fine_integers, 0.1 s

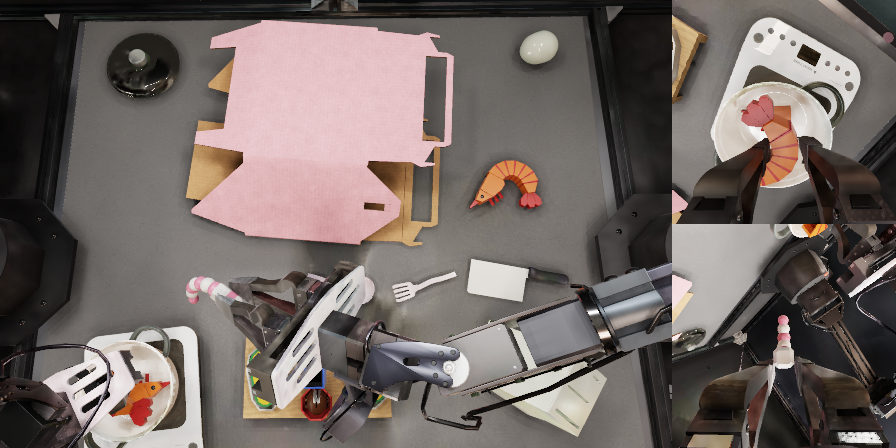R -60 96 231, 29 87 -40, -65 49 58, 14. L -162 260 103, -3 -2 -100, -54 84 0, 24. Camera -107 -8 698, 24 1 -97, -1 -100 -1
-6005,9639,23080,-6060,21289,11911,1438,-16228,26034,10266,8747,-29813,224,2443

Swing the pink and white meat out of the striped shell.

-5930,9695,23368,-6131,21160,11895,0,-15623,26395,9020,8624,-30096,159,0
